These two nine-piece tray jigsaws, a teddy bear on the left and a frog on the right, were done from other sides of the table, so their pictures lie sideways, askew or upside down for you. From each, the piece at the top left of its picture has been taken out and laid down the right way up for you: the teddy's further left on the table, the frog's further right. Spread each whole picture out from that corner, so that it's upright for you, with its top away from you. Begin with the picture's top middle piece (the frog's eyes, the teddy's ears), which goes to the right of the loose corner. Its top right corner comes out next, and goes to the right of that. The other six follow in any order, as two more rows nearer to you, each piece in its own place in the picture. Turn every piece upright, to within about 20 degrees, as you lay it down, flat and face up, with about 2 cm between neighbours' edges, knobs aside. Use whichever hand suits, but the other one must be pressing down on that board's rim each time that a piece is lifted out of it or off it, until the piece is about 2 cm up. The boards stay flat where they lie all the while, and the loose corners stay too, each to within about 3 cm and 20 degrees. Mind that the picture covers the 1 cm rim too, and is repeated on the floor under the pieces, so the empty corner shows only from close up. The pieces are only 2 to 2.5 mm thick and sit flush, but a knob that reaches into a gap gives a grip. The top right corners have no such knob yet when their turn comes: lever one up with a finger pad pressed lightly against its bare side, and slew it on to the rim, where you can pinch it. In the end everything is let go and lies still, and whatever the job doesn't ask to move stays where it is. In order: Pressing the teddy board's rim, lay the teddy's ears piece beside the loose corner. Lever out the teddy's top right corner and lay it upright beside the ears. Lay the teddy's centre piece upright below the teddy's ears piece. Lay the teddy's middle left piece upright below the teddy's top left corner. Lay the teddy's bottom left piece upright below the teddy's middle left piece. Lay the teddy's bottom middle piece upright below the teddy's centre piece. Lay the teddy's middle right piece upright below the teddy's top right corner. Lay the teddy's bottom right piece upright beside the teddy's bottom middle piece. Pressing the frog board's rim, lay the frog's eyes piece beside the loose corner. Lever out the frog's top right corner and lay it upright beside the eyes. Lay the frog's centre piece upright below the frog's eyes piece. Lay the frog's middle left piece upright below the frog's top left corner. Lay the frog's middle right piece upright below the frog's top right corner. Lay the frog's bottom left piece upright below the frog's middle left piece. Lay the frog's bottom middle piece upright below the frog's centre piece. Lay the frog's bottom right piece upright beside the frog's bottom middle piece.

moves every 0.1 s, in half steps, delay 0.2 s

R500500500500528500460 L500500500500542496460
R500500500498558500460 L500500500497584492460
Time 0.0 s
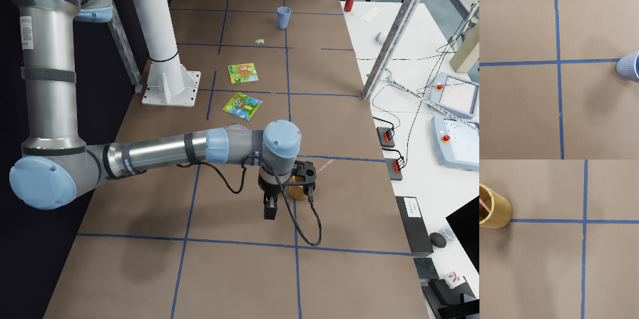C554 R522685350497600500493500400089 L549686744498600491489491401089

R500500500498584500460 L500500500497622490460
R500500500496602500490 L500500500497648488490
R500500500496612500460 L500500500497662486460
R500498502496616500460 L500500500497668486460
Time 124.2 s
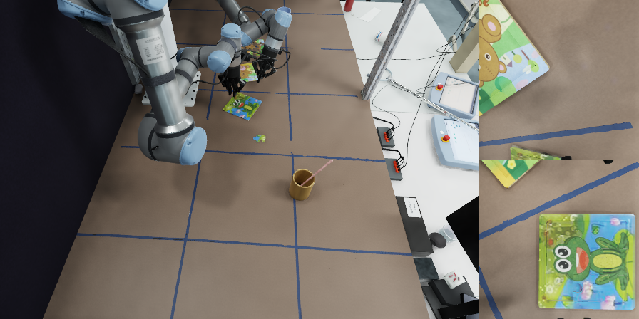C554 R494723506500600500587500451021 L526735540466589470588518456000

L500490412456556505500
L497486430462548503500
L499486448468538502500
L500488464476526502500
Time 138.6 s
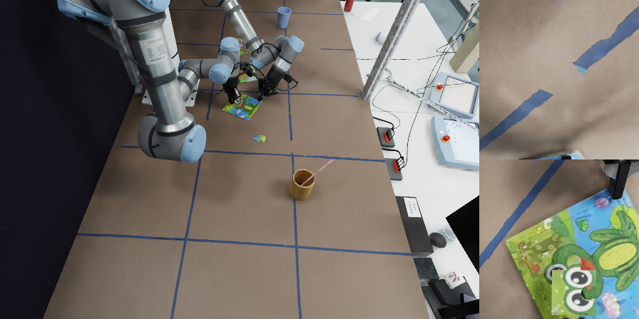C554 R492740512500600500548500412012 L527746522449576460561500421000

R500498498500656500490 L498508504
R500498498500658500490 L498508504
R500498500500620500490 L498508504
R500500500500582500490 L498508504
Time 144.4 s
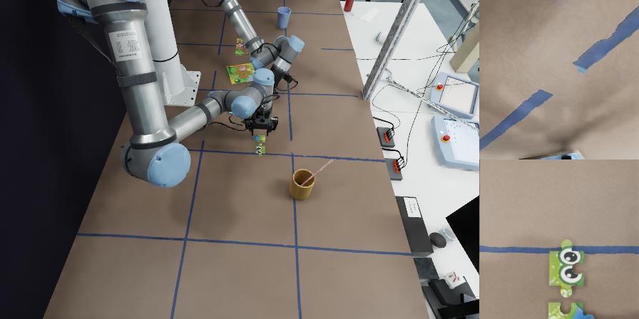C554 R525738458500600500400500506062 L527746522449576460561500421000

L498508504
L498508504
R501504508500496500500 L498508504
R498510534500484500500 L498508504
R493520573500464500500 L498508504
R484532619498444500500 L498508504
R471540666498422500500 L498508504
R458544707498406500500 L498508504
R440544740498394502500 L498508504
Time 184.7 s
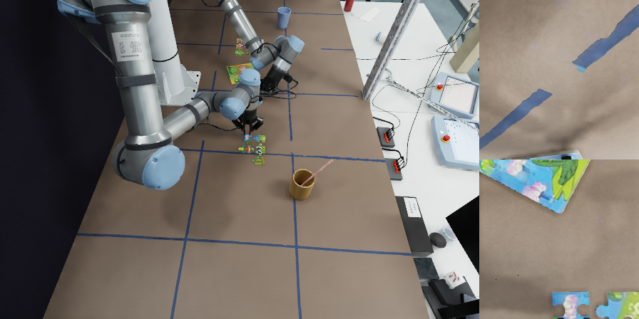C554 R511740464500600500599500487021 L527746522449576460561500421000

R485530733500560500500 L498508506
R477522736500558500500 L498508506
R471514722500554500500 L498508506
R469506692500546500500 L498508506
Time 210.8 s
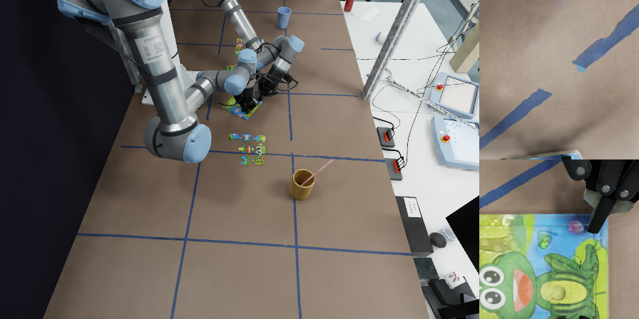C554 R509748503500600500582500443021 L527746522449576460561500421000

L498508506
R498500498500500500487 L498508506
R498500498500500500488 L498508506
R498494498500500500489 L498508506
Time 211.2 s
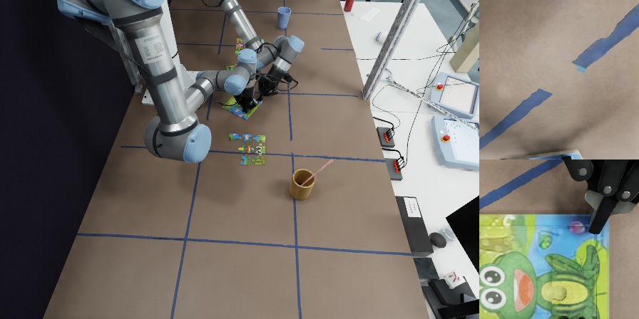C554 R509748503500600500583500444012 L527746522449576460561500421000

R498490498500500500488 L498508506
R500464498 L498508506
R500438498 L498508506
R500436494 L498508506
R499442488 L498508506
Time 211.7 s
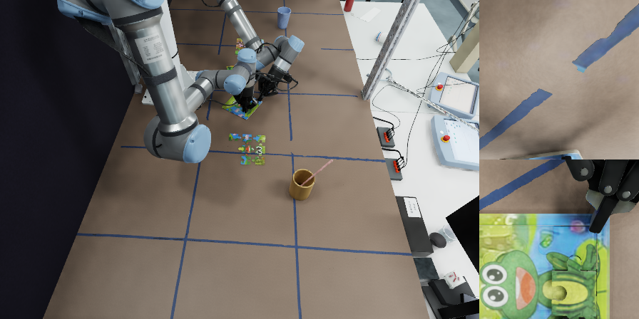C554 R509746503500600500583500444012 L527746522449576460561500421000

R499460488500542500490 L498508506
R499476490500584500490 L498508506
R499486492500624500490 L498508506
R500492496500650500490 L498508506
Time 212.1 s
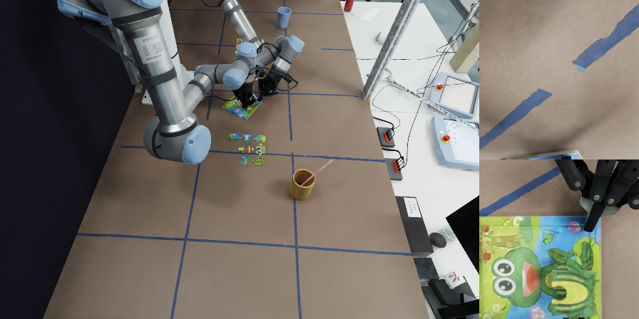C554 R509740503500600500580500440012 L527746522449576460561500421000

R502496496500664500490 L498508506
R502498498500670500490 L498508506
R500498498500672500490 L498508506
R500498500500674500490 L498508506
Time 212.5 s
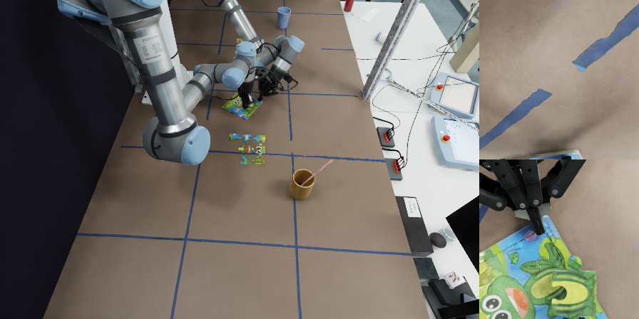C554 R509739502500600500535500406012 L527746522449576460561500421000

R500498500500676500490 L498508506
R500498500500676500490 L498508506
R500498500500636500490 L498508506
R500498500500596500490 L498508506
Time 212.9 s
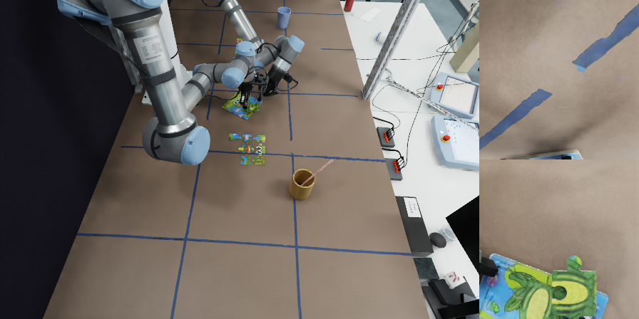C554 R509739502500600500466500406012 L527746522449576460561500421000

R500498500500558500490 L498508506
R500498500500530500490 L498508506
R500498500500514500490 L498508506
R500498502500506500490 L498508506
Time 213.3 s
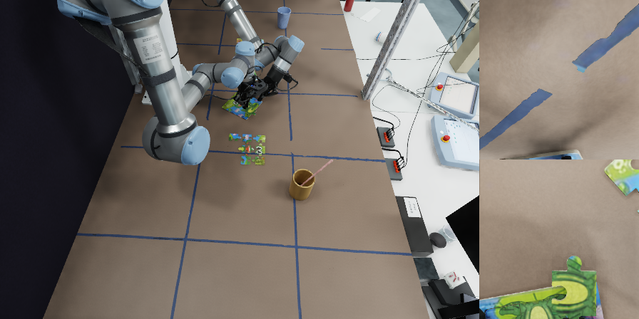C554 R509739502500600500428500431012 L527746522449576460561500421000

L498508506
L498508506
L498508506
R498502494500504500490 L498508506
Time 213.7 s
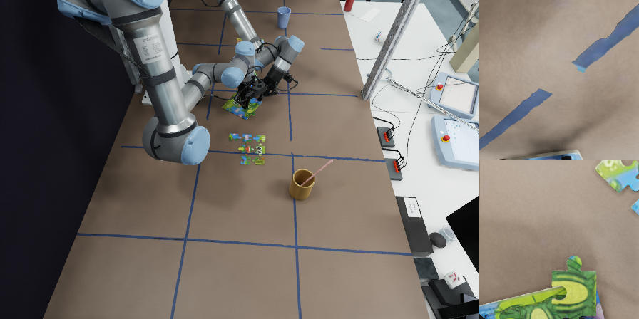C554 R509739502500600500425499434012 L527746522449576460561500421000

R492510472500512500490 L498508506
R486520441500528500490 L498508506
R476530405500544500490 L498508506
R465536372500560500490 L498508506
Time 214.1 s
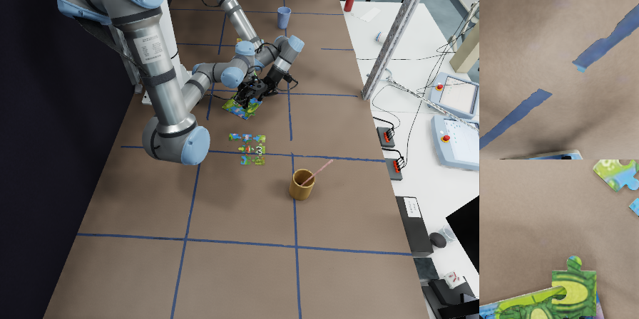C554 R509739501500600500423500436012 L527746522449576460561500421000

R458536344500572500490 L498508506
R450534327500582500490 L498508506
R446528319500586500490 L498508506
R444520323500584500490 L498508506
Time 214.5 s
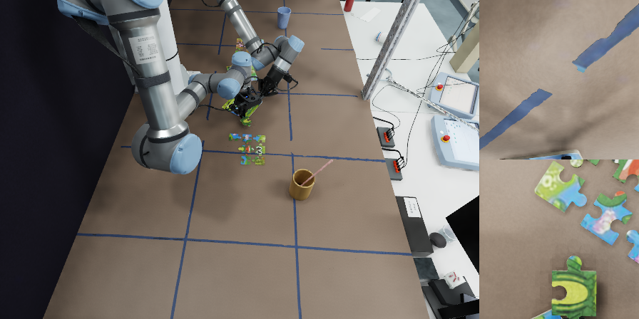C554 R505743488499600500411499455012 L527746522449576460561500421000

R447512337500578500490 L498508506
R453506361500566500490 L498508506
R465502394500550500490 L498508506
R475500429500534500490 L498508506
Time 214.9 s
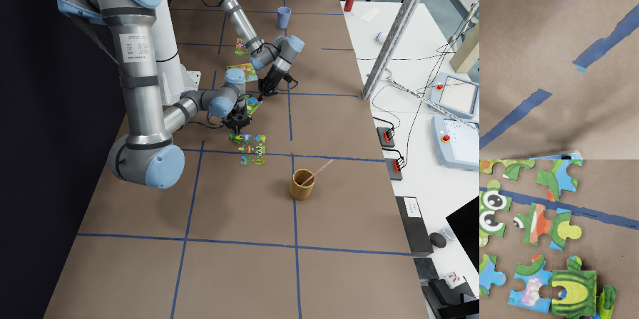C554 R499746467499600500401499488012 L527746522449576460561500421000

R487500459500520500490 L498508506
R493500478500510500490 L498508506
R497500488 L498508506
R500500494 L498508506
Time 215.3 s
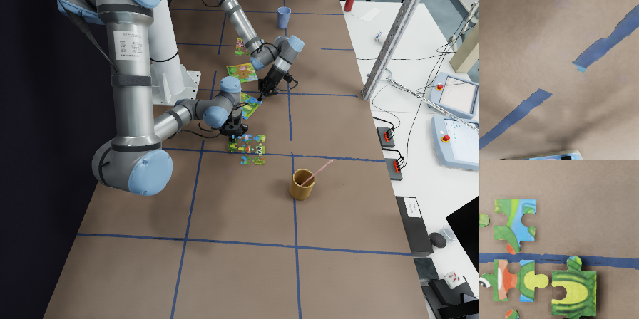C554 R495746457499600500400499505012 L527746522449576460561500421000

R500500496 L498508506
L498508506
L498508506
L498508506
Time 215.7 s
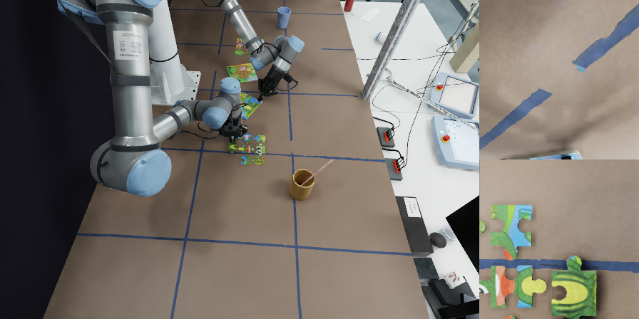C554 R495746456499600500400499506012 L527746522449576460561500421000

L498508506
L498508506
R500502500 L498508506
R500506500 L498508506
R500508500 L498508506
R500510500 L498508506
R500508500500500500514 L498508506
R500506500500500500509 L498508506
R500502500500500500509 L498508506
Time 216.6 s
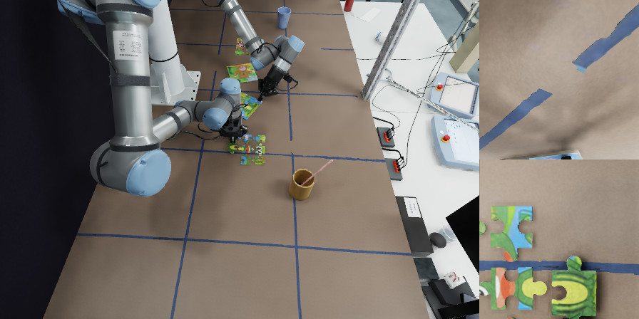C554 R495746456499600500400499506012 L527746522449576460561500421000

R500500500500500500509 L498508506
R500482500500500500509 L498508506
R500462500 L498508506
R508428532 L498508506
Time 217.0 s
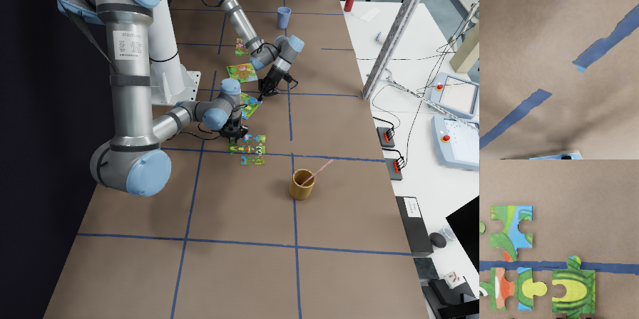C554 R495747456500600500400500506022 L527746522449576460561500421000

R516398561 L498508506
R516412559 L498508506
R513432549 L498508506
R508460530 L498508506
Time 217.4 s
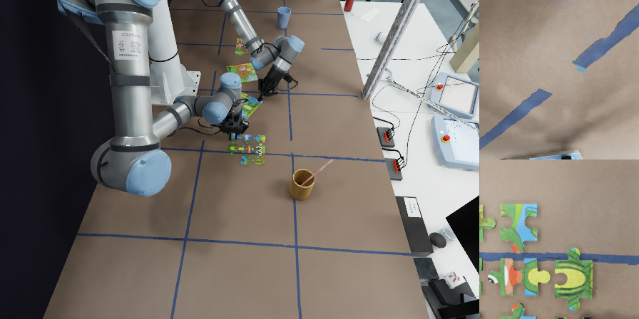C554 R496740459500600500400500506021 L527746522449576460561500421000

R503478516 L498508506
R501490508 L498508506
R500494504 L498508506
L498508506
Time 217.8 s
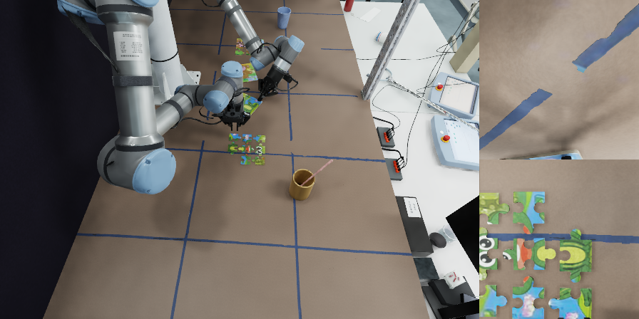C554 R497734463500600500400500506021 L527746522449576460561500421000

L498508506
L498508506
L498508506
L498508506
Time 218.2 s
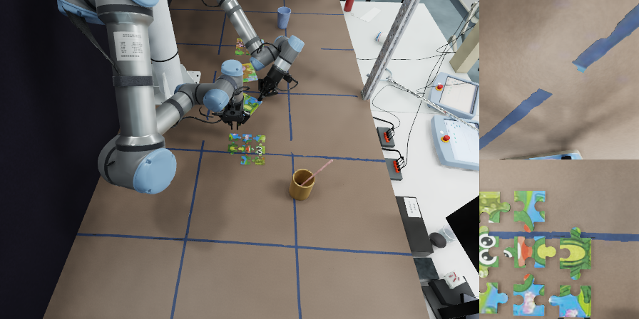C554 R497733464500600500400500506021 L527746522449576460561500421000

R502504504500498500500 L498508506
R509512517500488500500 L498508506
R519522541500476500500 L498508506
R529536570500460500500 L498508506
R539546600500444500500 L498508506
R544554627500430500500 L498508506
R550556653500420500500 L498508506
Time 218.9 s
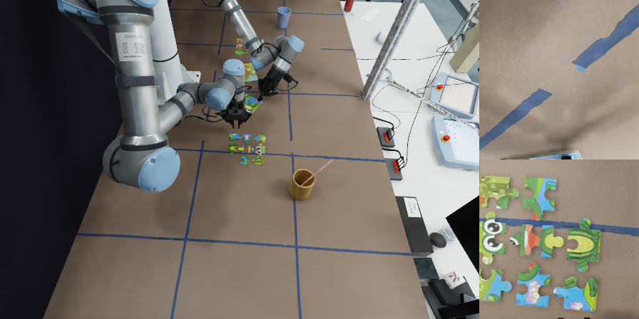C554 R499735468500600500400500498021 L527746522449576460561500421000

R554554673500412500500 L498508506
R552548687500408500500 L498508506
R549540693500406500500 L498508506
R545530691500408500500 L498508506
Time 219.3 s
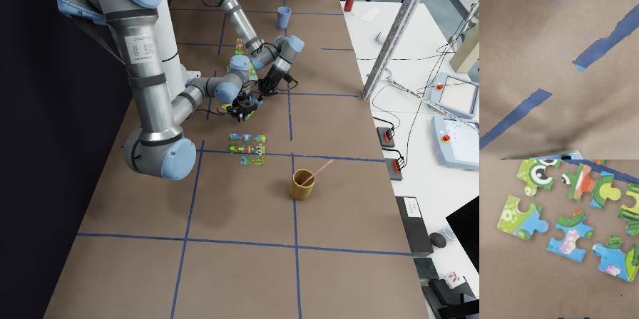C554 R505741485500600500406500467021 L527746522449576460561500421000

R538520682498414500500 L498508506
R531512664498424500500 L498508506
R523506639498436500500 L498508506
R515504605500452500500 L498508506
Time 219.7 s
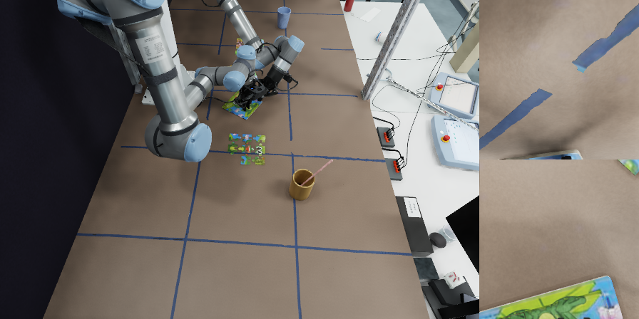C554 R511745508499600500425500434021 L527746522449576460561500421000

R508502568500470500500 L498508506
R503502540500482500500 L498508506
R501502520500490500500 L498508506
R499502510 L498508506
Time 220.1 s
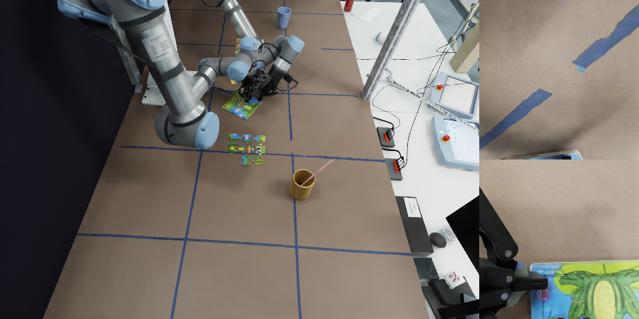C554 R513746522499600500441500419021 L527746522449576460561500421000

R498502504 L498508506
R498502502 L498508506
L498508506
L498508506
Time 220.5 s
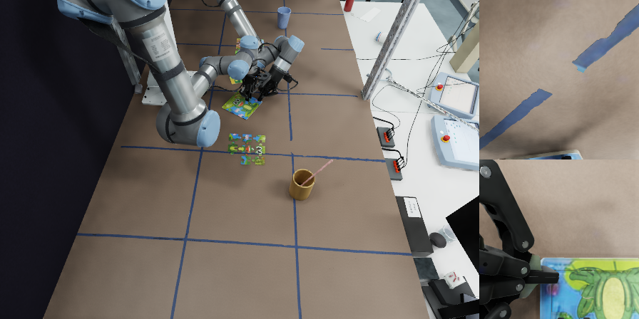C554 R513746523500600500444500417021 L527746522449576460561500421000

L498508506
L498508506
L498508506
R500506500 L498508506
R500512498 L498508506
R500514498 L498508506
R500512500 L498508506
R500510500 L498508506
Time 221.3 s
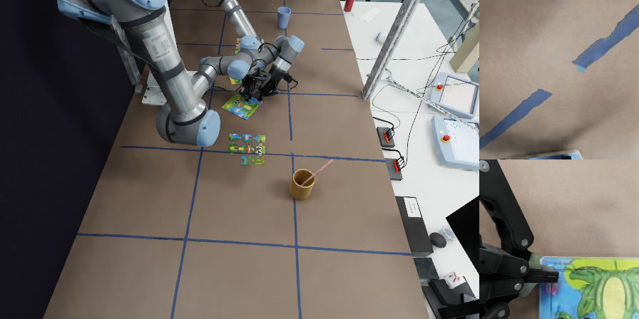C554 R513746524499600500444500417021 L527746522449576460561500421000

R500506500 L498508506
L498508506
L498508506
R500500500500500500479 L498508506
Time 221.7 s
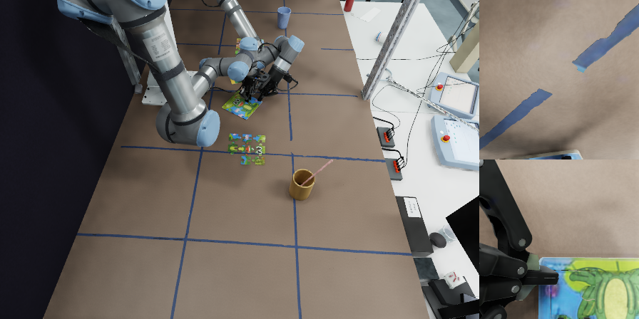C554 R513748524499600500444500417021 L527746522449576460561500421000

R498500500500500500479 L498508506
R498500500500500500479 L498508506
L498508506
R498500500500500500486 L498508506
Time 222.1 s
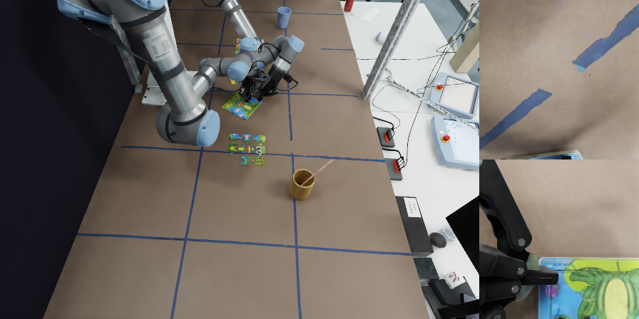C554 R513748524499600500444500417018 L527746522449576460561500421000

R500500500500500500488 L498508506
R494496500500500500488 L498508506
R492494499500500500488 L498508506
R482490497 L498508506
R476486494 L498508506
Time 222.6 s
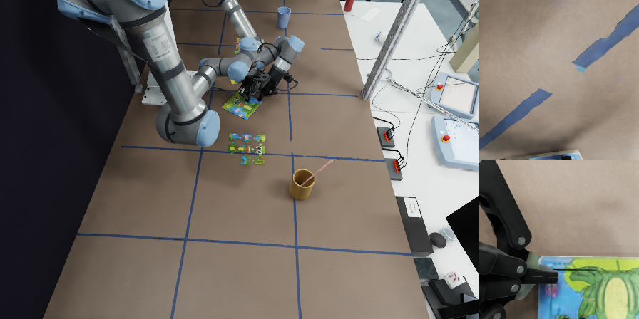C554 R513748524499600500444500417012 L527746522449576460561500421000

R472480494 L498508506
R469476492 L498508506
R478454493 L498508506
R484434495 L498508506
